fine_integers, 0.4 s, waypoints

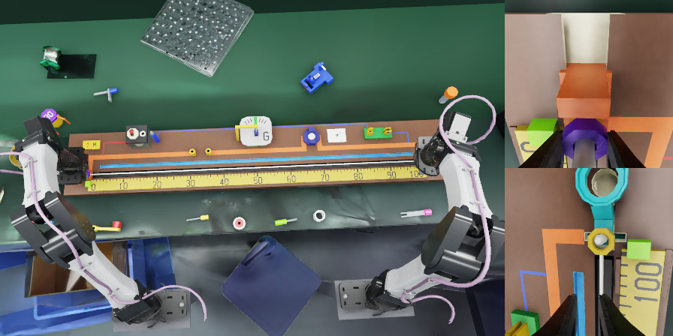R 371 -478 89, 26 -20 -95, -96 2 -27, 14. L 379 505 56, 1 0 -100, 100 -1 1, 25. Camera 81 24 1084, 27 -1 -96, -5 -100 0
37090,-47788,8870,-21114,22034,-5067,1387,37855,50510,5594,22265,22066,12,2540

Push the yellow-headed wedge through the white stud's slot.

37100,-47796,8876,-21130,22037,-5049,1375,37793,50451,6352,22255,22061,16,4798
